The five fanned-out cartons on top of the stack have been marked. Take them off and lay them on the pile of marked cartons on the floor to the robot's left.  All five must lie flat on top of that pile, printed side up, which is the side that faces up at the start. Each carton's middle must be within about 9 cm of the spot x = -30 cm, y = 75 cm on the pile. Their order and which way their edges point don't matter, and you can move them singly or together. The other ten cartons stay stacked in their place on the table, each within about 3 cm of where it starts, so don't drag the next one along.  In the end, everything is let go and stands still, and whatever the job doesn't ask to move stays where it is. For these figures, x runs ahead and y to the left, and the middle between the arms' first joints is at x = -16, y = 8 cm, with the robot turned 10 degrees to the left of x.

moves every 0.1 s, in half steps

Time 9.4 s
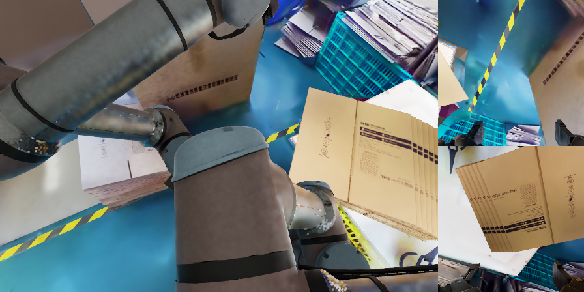C564 R639580303532587537421503561088 L523585391528589536422499562088

L505510497496502501495
L512522492493506500495
L525548483483512499490
L538572477474518498490
L554602466461526495490
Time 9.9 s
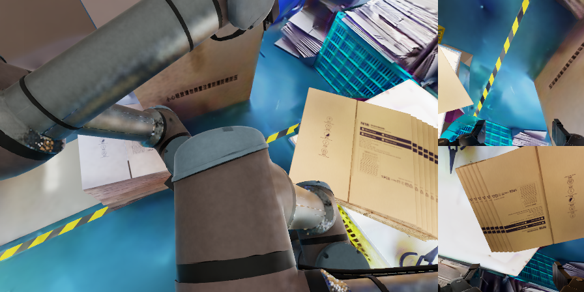C564 R639580303532587537421503561088 L525590389530591529425503566081

L568626457451532494490
L577642449441538491490
L584652442437542489491
L586654438433546487489
L587654435431546483490
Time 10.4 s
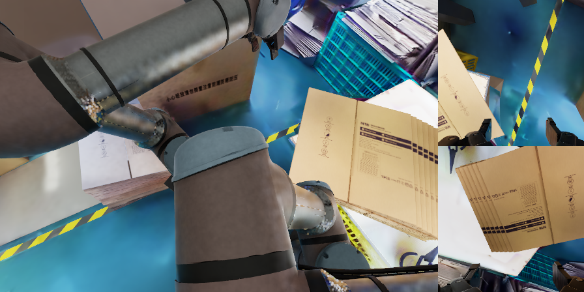C564 R639580303532587537421503561088 L537611382536593495440527575069

L587650435427546481489
L585646436426546479490
L583638440425544478490
L582634443424544476491
L580628447423540474490
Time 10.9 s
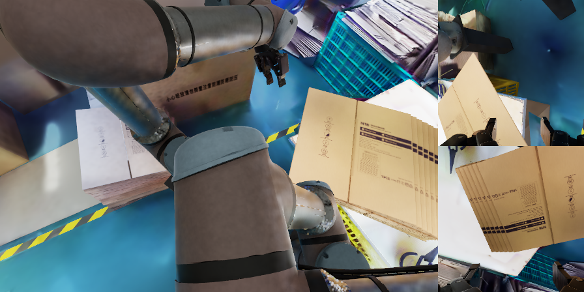C564 R639580303532587537421503561088 L550634372537579451463561570057

L580622454422538473491
L578616462422534473493
L575612469422532473494
L575608479423528474500
L572606486424526476500
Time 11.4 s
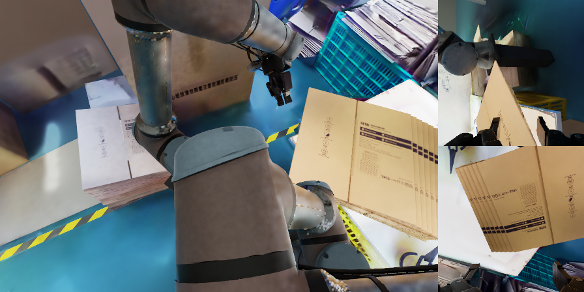C564 R639580303532587537421503561088 L561651366533546418484589544049

L570600494427522477500
L568598501429518480500
L561586505437514482500
L553576508445512486500
L542560508459508489500
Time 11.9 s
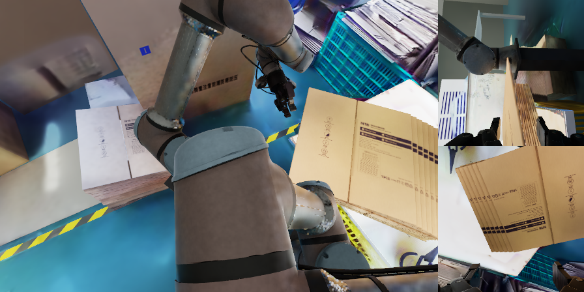C564 R639580303532587537421503561088 L571665366527512404497599511049

L532546508468506492500
L521530506479504494500
L512518504488502496500
L508510502493502497500
L504504499
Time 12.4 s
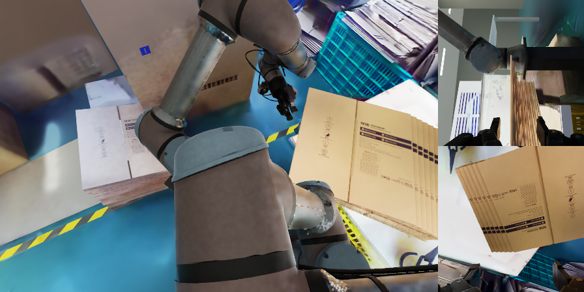C564 R639580303532587537421503561088 L574669367525500403500600500049

L503502501
hold
hold
hold
hold
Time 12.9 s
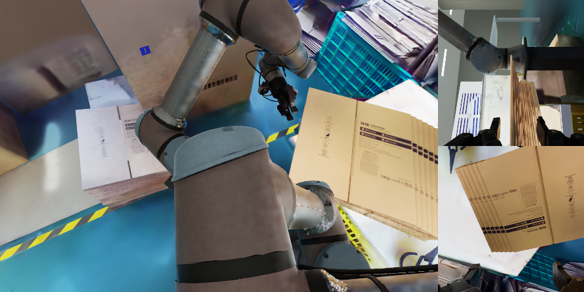C564 R639580303532587537421503561088 L574670367525500403501600500049

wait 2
L507500496
L514500493
L543502478
L572502467
L590504459
L600504452
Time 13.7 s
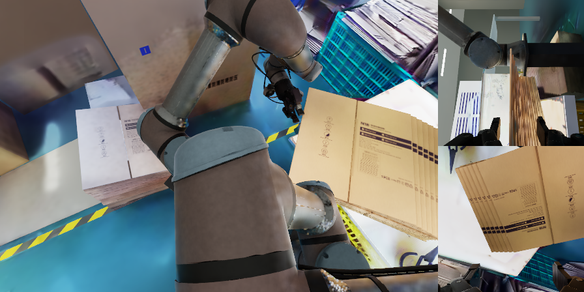C564 R639580303532587537421503561088 L581670363524500403501600500049

L599502454
L595502456
L586500460
L579500464
L570500468
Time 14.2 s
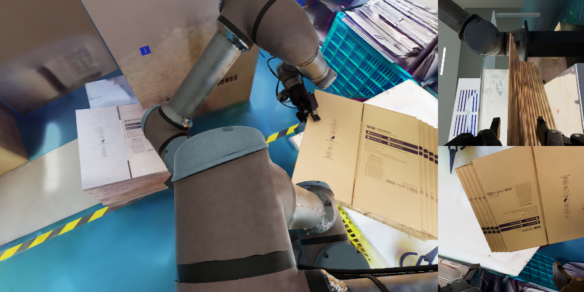C564 R639580303532587537421503561088 L595670357524500403501600500049

L565500471
L554500476
L544500480
L533500485498498501460
L525500491498498501460
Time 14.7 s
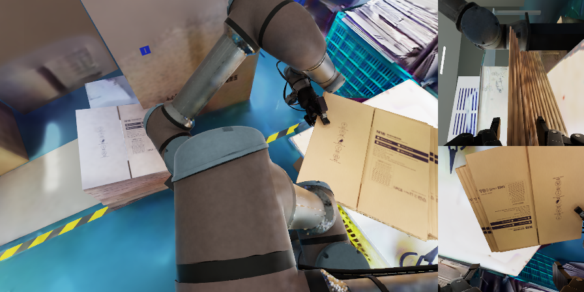C564 R639580303532587537421503561088 L602670353524500403500600500049

L516500494500498500460
L509500496
L508502497500500500464
L503502498500500500468
L502502499500500500469
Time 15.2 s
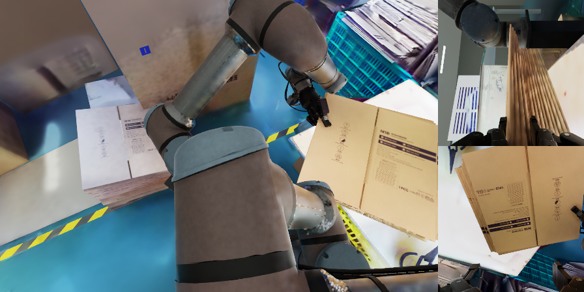C564 R639580303532587537421503561088 L604670353525500403501600500031

L502502499500500500470
hold
L500490500
L500480500
L501458509
L501434519
L499416527500500500471
L496402537500500500471
L492410534500500500471
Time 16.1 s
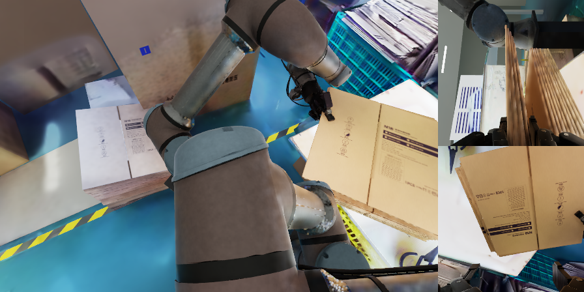C564 R639580303532587537421503561088 L604661355525500403500600499030

L492420532
L493442522
L496462515
L497476509
L497486507
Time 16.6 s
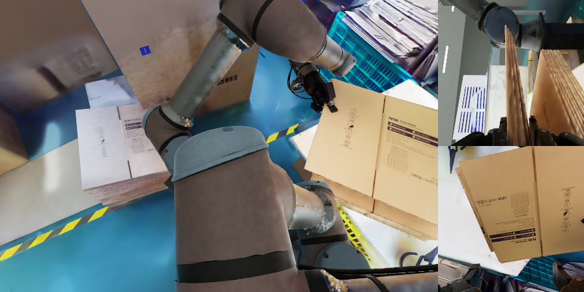C564 R639580303532587537421503561088 L603654358525499403500600499030

L498490504
L499492503
L499494503
L501496502
hold
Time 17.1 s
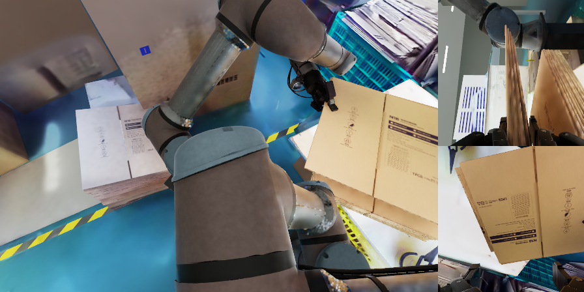C564 R639580303532587537421503561088 L603653359525500403500600500030

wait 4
L490494507501496502490
L481486515502494503490
L459468529503488508490
L439452543504482509490
L408430556504474514490
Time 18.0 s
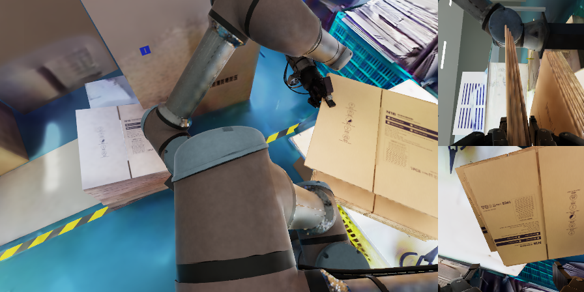C564 R639580303532587537421503561088 L599649362529501404498600501030

L382412569506468516490
L352398570507464517490
L329388568508460516490
L311386556508460516490
L299386545508460516490
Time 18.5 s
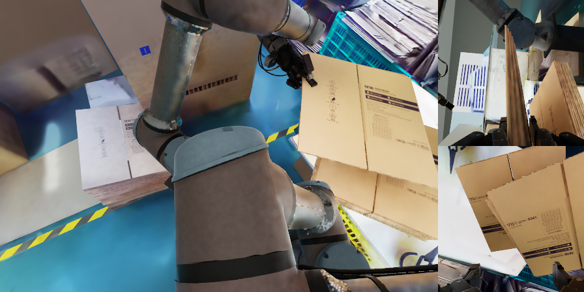C564 R639580303532587537421503561088 L577633372546508411489599503030

L291390529507462514490
L286392515507462514490
L282398501507464514490
L280402490506464513490
L278406477506466513490
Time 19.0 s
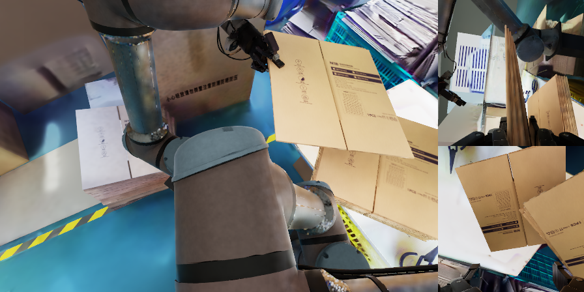C564 R639580303532587537421503561088 L544617375561515422481598505030

L277408468504466514490
L276412459503466515490
L277416454501466516490
L279420445501466516490
L280424440499464517490
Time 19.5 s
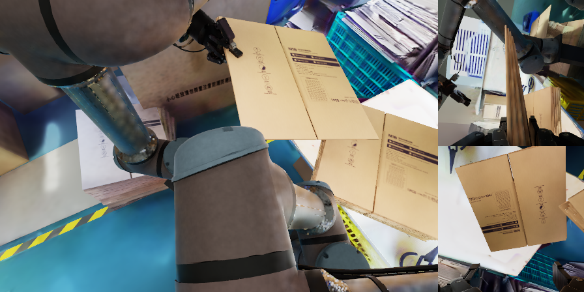C564 R639580303532587537421503561088 L510603370573522435473596503030

L280426433498464518490
L281428427497462521490
L282432422494458523490
L285434415491456526490
L290440409487448528490
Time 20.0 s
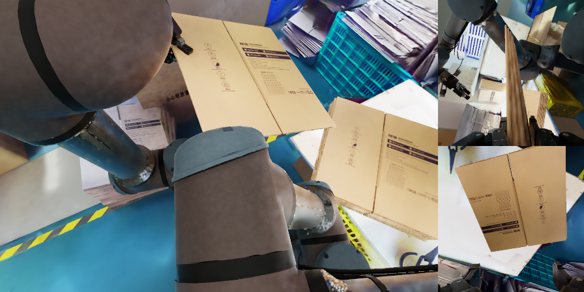C564 R639580303532587537421503561088 L477593360582530450463593494030

L294444404484444530490
L304454400479436533490
L314460398474430534490
L328472400469424533490
L340480404465418530490
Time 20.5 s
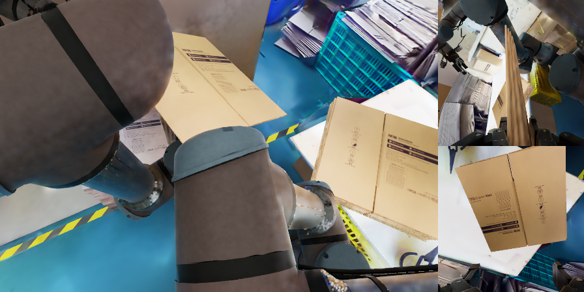C564 R639580303532587537421503561088 L447586346588540476454583470030

L350494415463414524490
L357504422464410522490
L354524432471408514490
L346540439479406512490
L334568442491412508490
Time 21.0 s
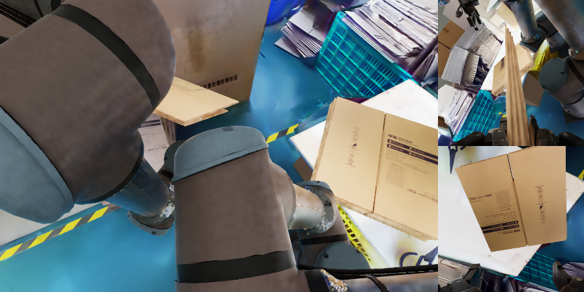C564 R639580303532587537421503561088 L425587334587549510467572438030

L324592444502416506490
L322622445512428507490
L324642444518436505490
L335664444525448505490
L345680444527456504490
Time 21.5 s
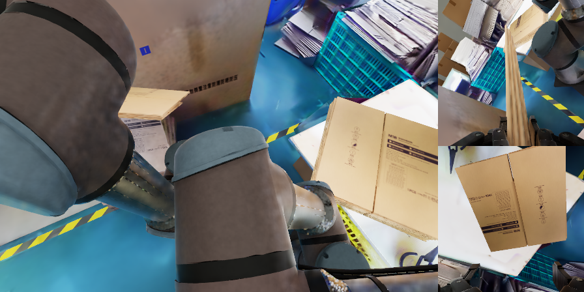C564 R639580303532587537421503561088 L399605327575550543489575434030

L363696445529466504490
L377706445532472505490
L399718445534480508490
L416726446537486512490
L437732448540494517490
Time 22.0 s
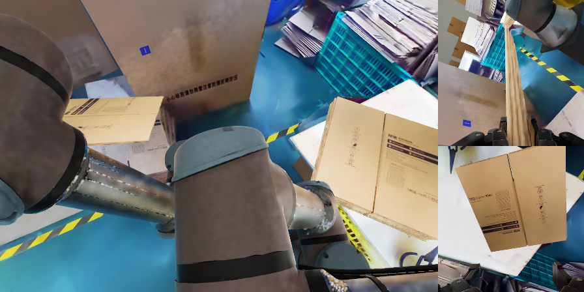C564 R639580303532587537421503561088 L380636318566543561493585447030

L453738452542498520490
L475740459543500524490
L492744462543502524490
L516742473543500522490
L534742480544498519490
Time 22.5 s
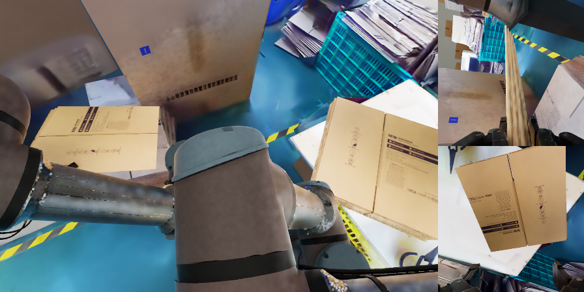C564 R639580303532587537421503561088 L376672312561536570483593467030

L551732490543496514490
L563724497542494513490
L564698503535492510490
L562676507533492509490
L552638506524492508490
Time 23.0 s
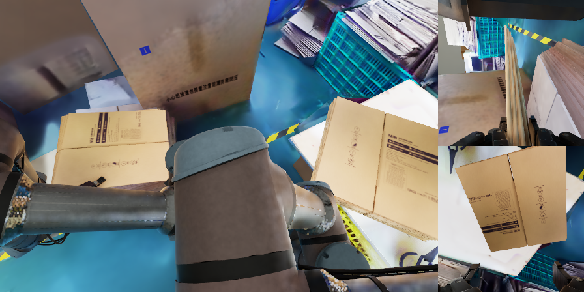C564 R639580303532587537421503561088 L384703311557526578476596486030

L543606507519494507490
L529570504512496504490
L519542504508496502490
L513524501
L508512502
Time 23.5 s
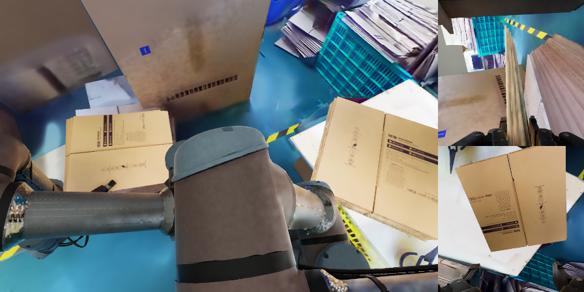C564 R639580303532587537421503561088 L388714312555522581474596492030

L506508501
L506504501
L504504502
hold
hold
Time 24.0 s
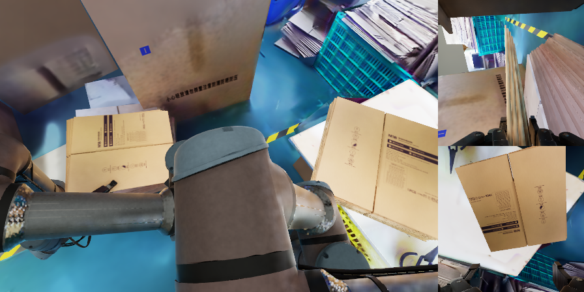C564 R639580303532587537421503561088 L388714312554521581475596492030

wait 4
L499504503
L499510506498500501490
L497520509497500502490
L497528514
L496532512495500503490
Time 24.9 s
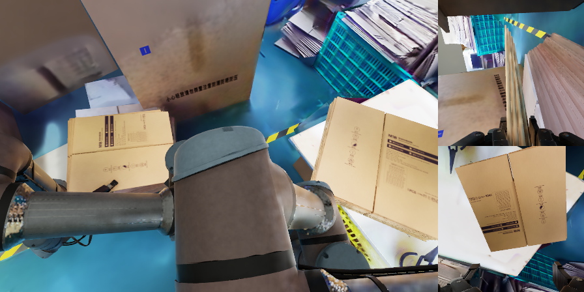C564 R639580303532587537421503561088 L388716313554522581474596491030

L496532508
L495528503
L494526502
L496520501
L494516499
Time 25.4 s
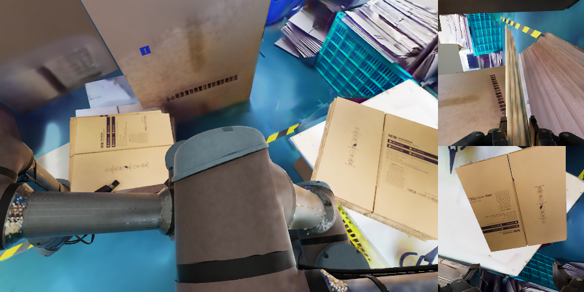C564 R639580303532587537421503561088 L388720314554524581473596490030

L497510499
L497508499
L497506499
L499504498
hold
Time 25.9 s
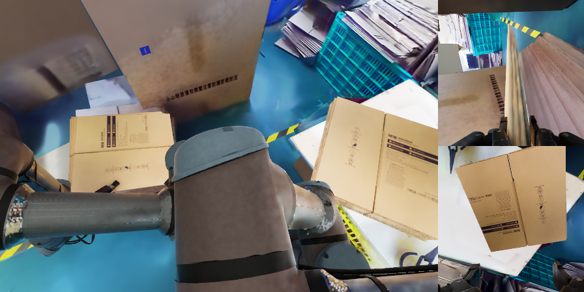C564 R639580303532587537421503561088 L387721314554524581473596490030

L500502500498500501520
L500500500498500501520
L499500498498500501520
L499500496498500501520
L498498482498500501516
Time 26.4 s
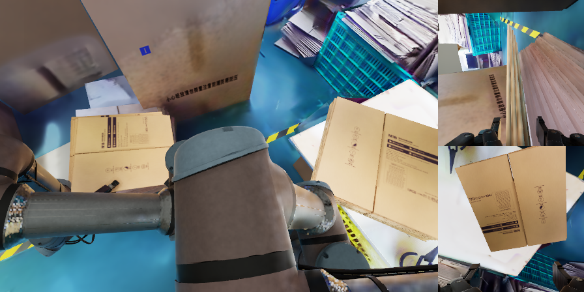C564 R639580303532587537421503561088 L387722314554524581473596489048

L496494469
L492488438
L490482413
L489472390
L490462372
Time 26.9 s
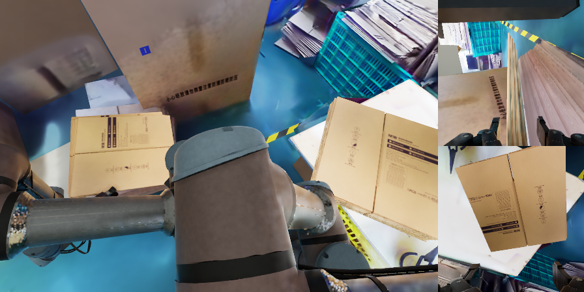C564 R639580303532587537421503561088 L387720304554525581473596489049

L492454376
L494450386
L496456411
L499462433
L498474458
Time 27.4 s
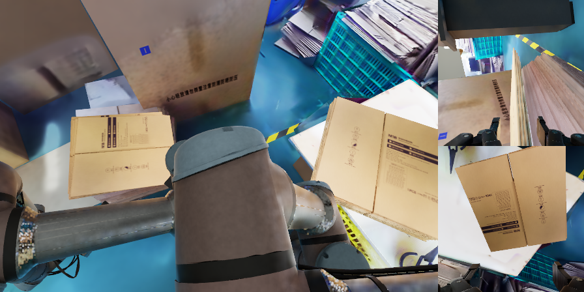C564 R639580303532587537421503561088 L386714289554525581473596489049

L499484474
L498490487
L499494491
L498496497
hold
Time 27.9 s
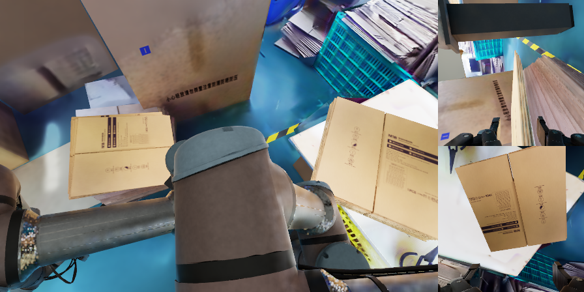C564 R639580303532587537421503561088 L386712286554525580473596489049

hold
hold
hold
hold
hold
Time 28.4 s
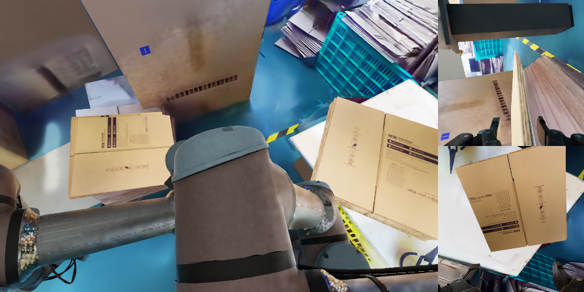C564 R639580303532587537421503561088 L386712286554525580473595489049

hold
hold
hold
hold
hold
